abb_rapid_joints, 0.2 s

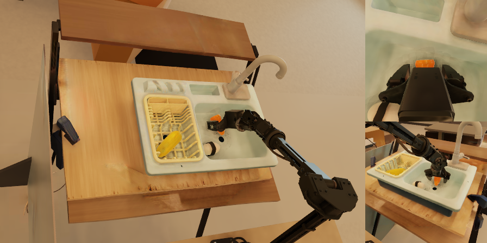R joints -10 14 24 27 28 -47, 378 -33 17, 48 13 -87, 26 -97 0, 56. Camera -12 501 780, 41 -44 -80, -18 -90 40
MoveAbsJ [-9.8,14.0,23.6,27.5,27.7,-47.0], vmax, fine, tool0;
g_MoveTo 56.0;

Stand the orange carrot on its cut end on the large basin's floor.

g_MoveTo 16.4;
